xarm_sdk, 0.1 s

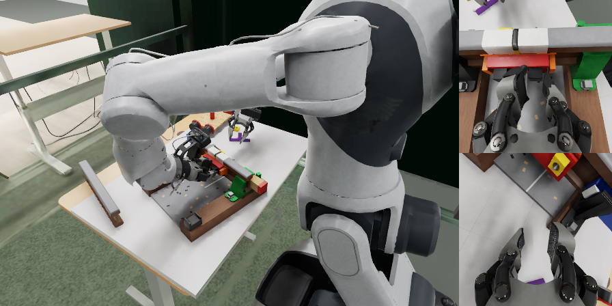R 366 -108 83, -11 74 -66, 88 38 29, 36. L 328 96 94, -21 -83 -52, -97 26 -2, 20. Camera -114 660 698, 44 -67 -60, -83 -55 0
right.set_servo_cartesian([365.7, -108.3, 83.1, 156.3, -44.0, 130.5])
right.set_gripper_position(256)
left.set_servo_cartesian([327.5, 95.7, 93.9, -178.2, -58.9, -106.6])
left.set_gripper_position(139)

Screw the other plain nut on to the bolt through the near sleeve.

right.set_servo_cartesian([380.8, -129.6, 79.2, 157.2, -37.6, 136.4])
right.set_gripper_position(261)
left.set_servo_cartesian([327.5, 95.8, 93.9, -178.2, -58.9, -106.6])
left.set_gripper_position(0)
